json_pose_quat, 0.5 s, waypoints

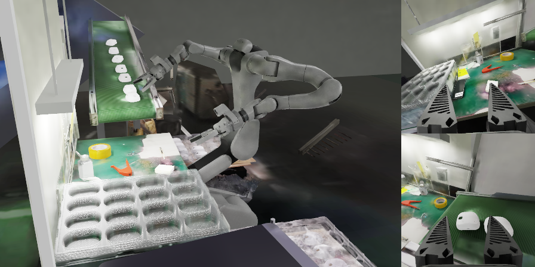R 464 -456 563, 84 6 -55, 18 -97 18, 119. L 359 259 451, 93 0 -37, -11 -95 -28, 119. Camera 883 1744 1064, -33 -88 -34, -94 35 0
{"right": {"position": [0.464, -0.456, 0.563], "rotation": [0.035, 0.871, 0.125, 0.475], "gripper": 0.119}, "left": {"position": [0.359, 0.259, 0.451], "rotation": [0.086, -0.819, 0.127, -0.553], "gripper": 0.119}}

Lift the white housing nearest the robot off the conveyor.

{"right": {"position": [0.468, -0.455, 0.553], "rotation": [0.035, 0.870, 0.124, 0.475], "gripper": 0.104}, "left": {"gripper": 0.104}}
